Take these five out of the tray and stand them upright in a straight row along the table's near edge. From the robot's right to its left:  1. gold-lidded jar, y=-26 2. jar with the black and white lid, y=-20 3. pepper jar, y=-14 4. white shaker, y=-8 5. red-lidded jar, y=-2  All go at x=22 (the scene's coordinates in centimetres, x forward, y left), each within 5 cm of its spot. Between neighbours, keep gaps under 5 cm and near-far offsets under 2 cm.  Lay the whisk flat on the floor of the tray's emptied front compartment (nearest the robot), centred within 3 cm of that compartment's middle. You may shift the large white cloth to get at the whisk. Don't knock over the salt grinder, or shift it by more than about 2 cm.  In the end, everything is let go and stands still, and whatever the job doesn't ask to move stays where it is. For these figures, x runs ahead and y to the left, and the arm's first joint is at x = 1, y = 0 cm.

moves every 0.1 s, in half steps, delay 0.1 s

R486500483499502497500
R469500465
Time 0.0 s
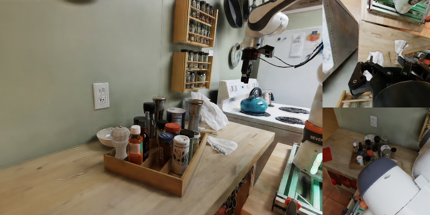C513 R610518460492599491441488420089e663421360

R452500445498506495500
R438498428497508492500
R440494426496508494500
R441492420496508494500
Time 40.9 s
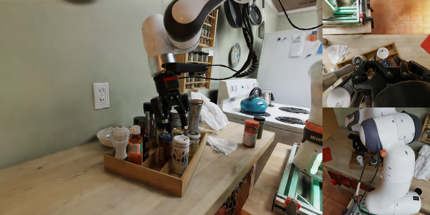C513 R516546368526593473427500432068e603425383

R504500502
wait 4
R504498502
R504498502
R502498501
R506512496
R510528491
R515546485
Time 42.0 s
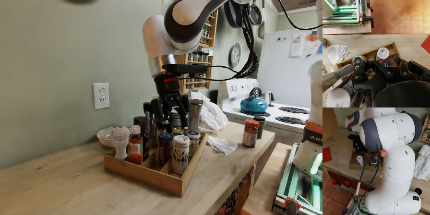C513 R516548368525593473427500432068e603426383

R518556479
R514554478
R511548481
R504530486
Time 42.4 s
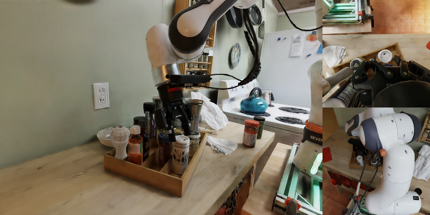C513 R519555365525593474427501432068e602426383

R499516491
R496506494
R496502494
R496500494
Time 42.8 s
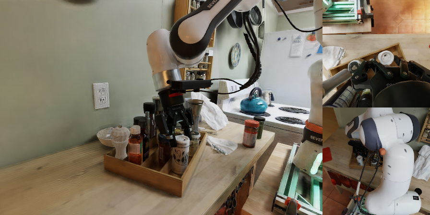C513 R519557365525593474427501432068e601427383

R498500495
R498500495498500499460
R498500495498500499460
R498500495498500499460
R498500495498500499460
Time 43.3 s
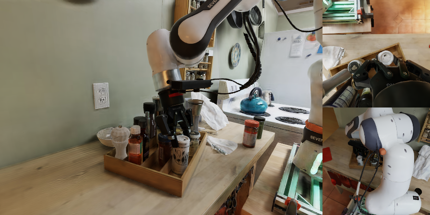C513 R519557365525593474427501432052e601427383

R498500495498500499460
R498500495498500499460
R498500495498500499460
R498500495
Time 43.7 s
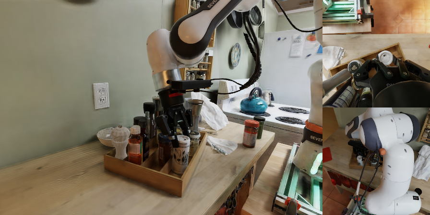C513 R519557365525593474427501432052e601427383

R498500495
R497500497
R497500497
R497476497
R497454497
R497414497
R500378500
R512346503
R522326505
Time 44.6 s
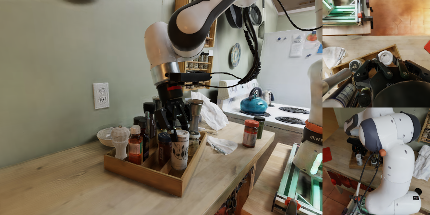C513 R518545363526593473427500431052e606424381

R560340506502512501490
R595362506502522501490
R619404516502528501490
R633440524502530501490
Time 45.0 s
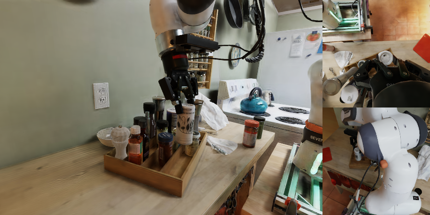C513 R524527362523593471423500436052e618420377

R636464532503530499490
R606480526501522498490
R596484539500522500490
R590484549500524500490
